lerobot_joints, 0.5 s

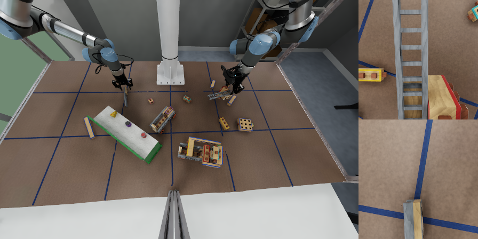R joints 16 -100 126 -76 100 -113, 223 -371 67, 0 -6 -100, -18 98 -6, 66. L joints -49 -95 -129 -81 -122 18, 386 396 230, 0 0 -100, -94 -34 0, 63. Camera 857 1 809, -41 7 -91, 6 100 5
{"right_j1.pos": 15.8, "right_j2.pos": -100.3, "right_j3.pos": 125.7, "right_j4.pos": -75.7, "right_j5.pos": 99.9, "right_j6.pos": -112.6, "right_grip.pos": 75, "left_j1.pos": -49.0, "left_j2.pos": -94.7, "left_j3.pos": -128.9, "left_j4.pos": -81.3, "left_j5.pos": -122.3, "left_j6.pos": 18.0, "left_grip.pos": 71}

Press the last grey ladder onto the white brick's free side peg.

{"right_j1.pos": 16.1, "right_j2.pos": -103.2, "right_j3.pos": 124.8, "right_j4.pos": -68.6, "right_j5.pos": 100.8, "right_j6.pos": -114.2, "right_grip.pos": 75, "left_j1.pos": -49.0, "left_j2.pos": -94.7, "left_j3.pos": -128.9, "left_j4.pos": -81.3, "left_j5.pos": -122.3, "left_j6.pos": 18.0, "left_grip.pos": 26}
